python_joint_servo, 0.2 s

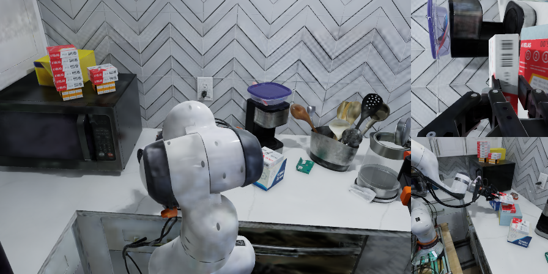R joints 7 -24 4 -152 -102 128 36, 527 -60 210, 70 -67 -23, -20 13 -97, 24. Camera -502 21 835, 86 -5 -51, -5 -100 1
arm.servo_j([0.120, -0.417, 0.071, -2.644, -1.784, 2.228, 0.633])
arm.gripper.move(0.024)

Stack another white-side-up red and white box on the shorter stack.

arm.servo_j([0.110, -0.447, 0.072, -2.662, -1.768, 2.245, 0.601])
arm.gripper.move(0.000)
